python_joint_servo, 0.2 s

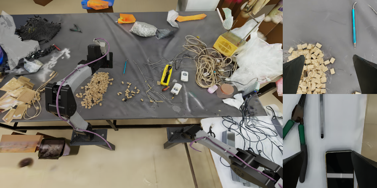R joints -146 137 118 -38 17 21, -488 -598 71, -59 -6 -80, -14 99 3, 82. L joints -13 97 74 -14 -4 -3, 465 212 179, 79 -11 -60, -13 -99 0, 86. Camera -157 -26 897, 46 -1 -89, -3 -100 -1
right.servo_j([-2.540, 2.387, 2.061, -0.669, 0.292, 0.362])
right.gripper.move(0.082)
left.servo_j([-0.233, 1.696, 1.295, -0.244, -0.078, -0.060])
left.gripper.move(0.086)

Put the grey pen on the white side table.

right.servo_j([-2.552, 2.264, 2.033, -0.753, 0.280, 0.378])
right.gripper.move(0.087)
left.gripper.move(0.087)
